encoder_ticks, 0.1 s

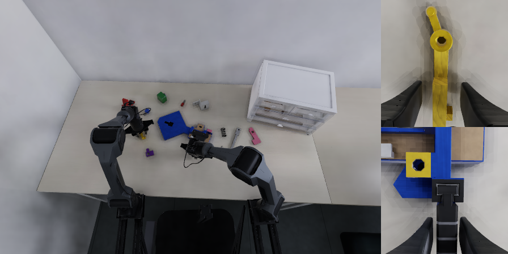R joints 50 118 -73 -20 46 91, 258 -3 26, 24 -9 -97, -35 -94 0, 25. L joints -2 118 -69 0 46 -24, 362 309 16, -1 0 -100, 46 -89 -1, 37. Camera -93 13 992, 46 2 -89, 3 -100 -1
2617,3394,1221,1816,2571,3085,25,2029,3395,1263,2043,2571,1771,37

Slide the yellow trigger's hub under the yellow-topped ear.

2617,3394,1221,1816,2571,3085,24,2032,3393,1274,2042,2559,1770,36
